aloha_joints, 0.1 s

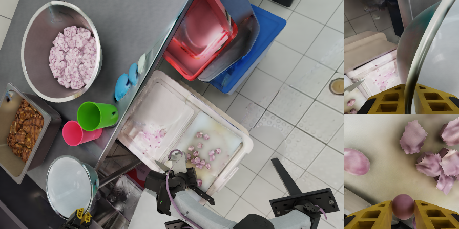R joints 57 129 106 -68 0 61, 238 131 56, -1 0 -100, -8 -100 0, 22. L joints 49 87 100 -74 17 -67, 262 458 302, 52 16 -84, 78 32 54, 8. Camera 422 -157 869, 7 31 -95, -34 -88 -32
[0.854, 1.524, 1.745, -1.291, 0.290, -1.165, 0.08, 0.986, 2.253, 1.849, -1.179, -0.008, 1.066, 0.23]

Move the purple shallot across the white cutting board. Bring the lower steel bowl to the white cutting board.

[0.870, 1.439, 1.710, -1.273, 0.321, -1.132, 0.00, 1.015, 2.289, 1.874, -1.135, -0.007, 1.112, 0.16]
